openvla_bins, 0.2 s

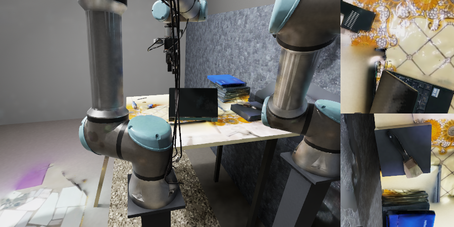R 520 -355 873, -10 59 80, -98 8 -17, 88. L 9 -211 981, 1 94 34, -26 -33 91, 87. Camera 462, 0 -91 -41

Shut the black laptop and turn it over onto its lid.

128 128 128 128 128 128 255 139 139 138 120 147 134 255
